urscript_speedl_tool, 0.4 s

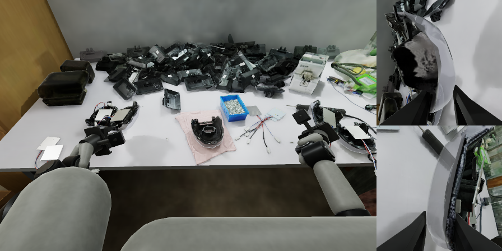R 489 513 481, 54 39 74, 63 -78 -5, 28. L -273 510 472, 32 37 87, 28 84 -46, 27. Base. Camera 612, 0 71 70, 100 0 0

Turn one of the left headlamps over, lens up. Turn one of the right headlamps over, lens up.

speedl(in_tool([0.034, 0.048, 0.000, 0.05, 0.33, 1.18]), a=5) # right
rq_move(255) # right
speedl(in_tool([0.050, -0.024, -0.009, 0.00, 0.27, -1.09]), a=5) # left
rq_move(255) # left
set_base([0.000, 0.000, 0.000])
